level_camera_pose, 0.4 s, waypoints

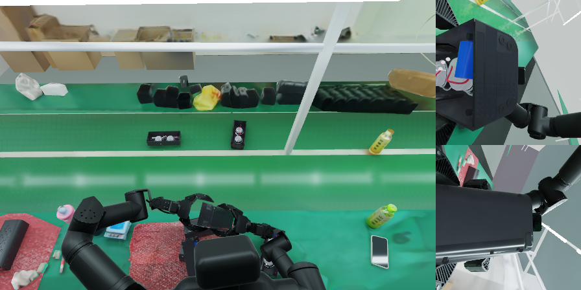R -34 985 408, -96 -25 13, 22 -38 90, 91. L -23 965 399, 96 23 -15, -23 39 -89, 108. Camera 1244, -1 77 64, 100 1 0
R491746352404475513522462590091 L494741350596523485477539411108

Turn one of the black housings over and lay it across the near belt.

R491746352404475513522462590050 L495742349596523485476539411069
